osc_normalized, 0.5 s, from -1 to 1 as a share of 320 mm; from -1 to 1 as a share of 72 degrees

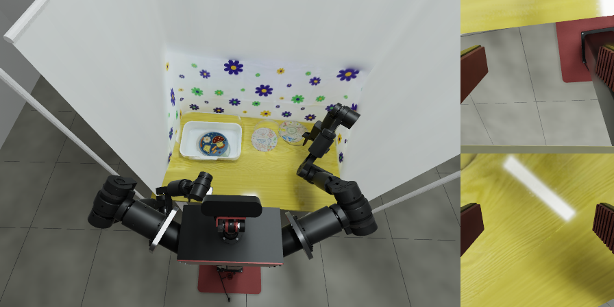R 449 -436 131, -1 -1 -100, -68 -73 2, 86. L 149 176 64, -2 19 -98, -18 -97 -18, 86. Camera -183 3 1285, 46 1 -89, 3 -100 0

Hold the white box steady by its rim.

[0.000, 0.000, 0.000, 0.000, 0.000, 0.000, -1.00, 0.281, -0.023, 0.066, -0.052, -0.090, 0.361, -1.00]
